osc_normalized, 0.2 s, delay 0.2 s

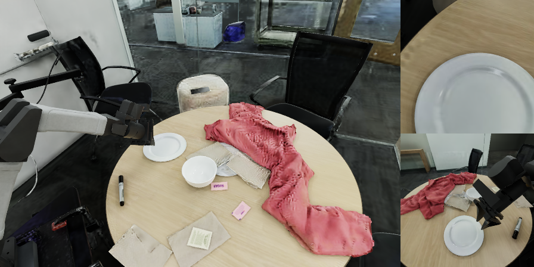R 513 230 79, 54 47 -69, 71 -70 8, 37. Camera 345 -495 689, 38 68 -63, 84 -54 -8

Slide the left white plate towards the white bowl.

[0.090, 0.054, 0.002, 0.014, 0.003, -0.084, 0.17]
